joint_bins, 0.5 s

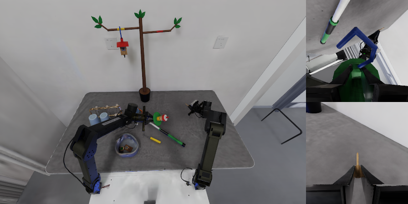R joints -19 128 83 10 -41 -38, 570 -383 64, 77 41 -48, 55 -81 19, 9. L joints -31 105 72 -1 44 -126, 359 -54 182, 15 -90 -42, 91 -4 41, 16. Camera -125 -22 880, 68 -3 -73, -4 -100 1

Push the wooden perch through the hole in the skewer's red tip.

129 98 85 144 110 90 0 133 130 139 76 149 195 0
